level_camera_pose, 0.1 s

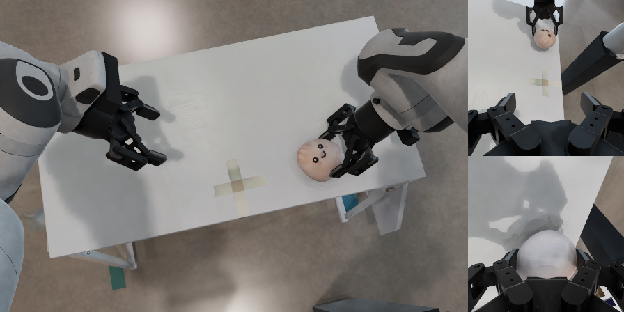R 193 962 254, -58 73 -37, 21 -30 -93, 71. L -130 775 239, 67 74 -8, 20 -29 -93, 85. Camera 1002, 0 97 26, 100 0 0
R548740313442573463521470407071 L467694310567574492520471407085

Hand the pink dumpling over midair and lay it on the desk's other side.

R548741314442573464521470407037 L467694310567574492521471407085
